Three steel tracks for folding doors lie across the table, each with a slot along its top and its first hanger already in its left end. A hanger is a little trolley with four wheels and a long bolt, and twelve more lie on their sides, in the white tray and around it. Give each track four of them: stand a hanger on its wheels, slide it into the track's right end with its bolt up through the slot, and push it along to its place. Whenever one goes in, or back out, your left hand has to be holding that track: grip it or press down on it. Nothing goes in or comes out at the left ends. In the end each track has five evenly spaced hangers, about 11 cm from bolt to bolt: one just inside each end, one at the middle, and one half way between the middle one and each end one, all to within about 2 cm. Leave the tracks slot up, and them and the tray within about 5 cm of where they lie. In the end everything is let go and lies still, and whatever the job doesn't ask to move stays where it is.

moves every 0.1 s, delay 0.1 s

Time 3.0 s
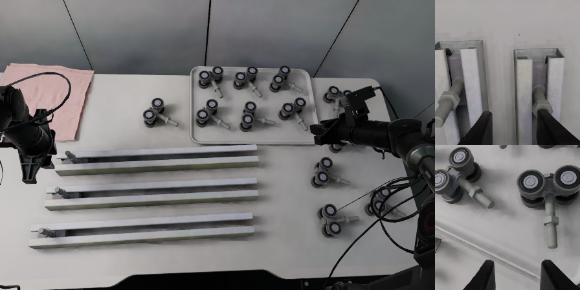C564 R579679350457577548586519547030 L419680321499600497493503600030

R508509509 L502501502
R507506508501500500500 L502501502
R506506508
R506506507
R506507507500501500500
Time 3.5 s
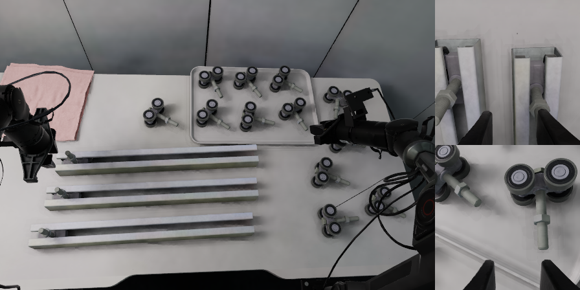C564 R581684352457577547586519547030 L419680322500600497492503600030

R506506507
R506506507
R506503505
R505501504
R504499504
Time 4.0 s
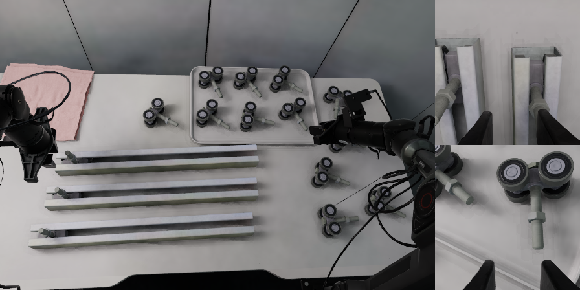C564 R582686353457578546587520546030 L419681322500600497491503600030

R503499504
R504499504
R504499504
R503499503
R501499502
hold
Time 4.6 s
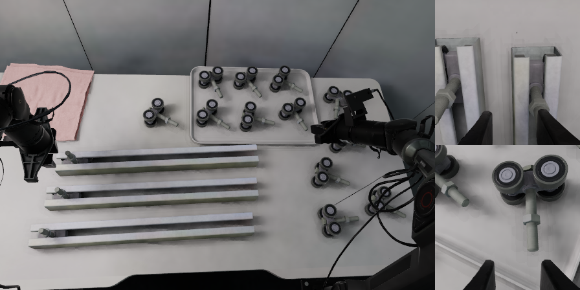C564 R582686354458577548587519546030 L419680322500600497491503600030

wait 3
R498505508500499498500 L498506506
R495509516501499497500 L497513512
R491515525502499495500 L496521516
R487520530503498494500 L495527517500499501500
R487525528502498495500 L495529515
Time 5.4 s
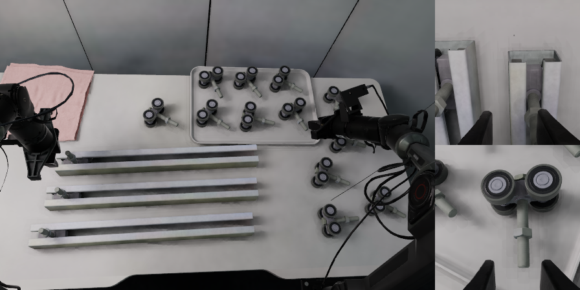C564 R581690361461578549587515547030 L419687325500600494491506599030

R488529524502499496500 L495529511
R489531517 L496522508
R491531512 L496517504
R493525509 L497510501
R493519507 L497506500
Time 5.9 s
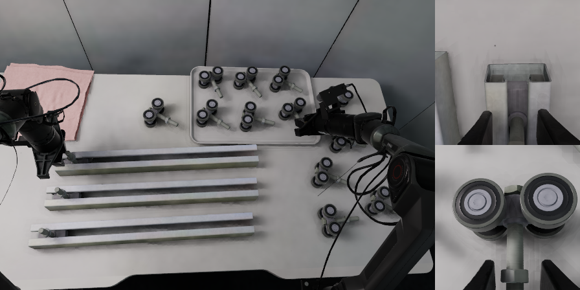C564 R577704368463579550587511547030 L418695328500600495491505599030

R495510504501499500469 L497503499
R496503502500499500469 L497503499
R497499501500499500484 L497503499
R496499501500499500484 L498503498
R496500500500499500484 L498502499
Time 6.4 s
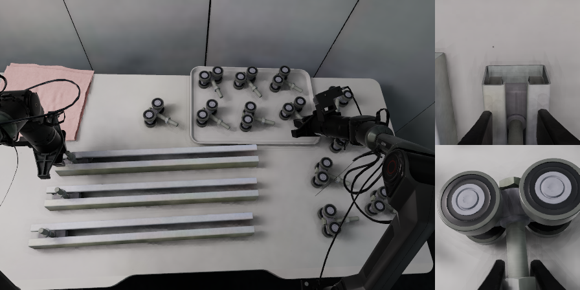C564 R577706369463578550587511547017 L418695328500600496491504599030

R496491500 L498504499
R496483500 L499506500
R490475493496500501490 L499509499
R484467486492501501490 L499511499
R479464476487503500490 L499511500
